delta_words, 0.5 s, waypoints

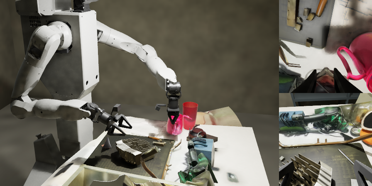R -65 732 1460, 88 36 -32, -34 -1 -94, 89. L 195 806 1721, 0 100 0, 7 0 100, 25. Camera 931, 0 34 94, 100 0 0

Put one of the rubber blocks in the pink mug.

R right 2 up 2 L left 6 down 54 near 46 cw 13 open 4
